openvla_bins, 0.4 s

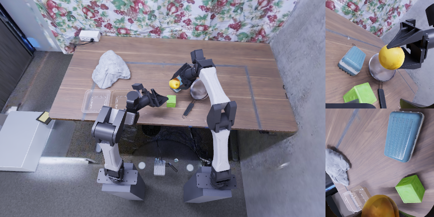R 66 -138 1012, -51 11 86, 61 75 27, 56. L 3 -55 1026, 79 -49 38, 49 13 -86, 73. Camera 981, 1 -49 -87

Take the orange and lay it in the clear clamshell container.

127 128 128 127 127 129 169 146 96 132 134 139 124 252
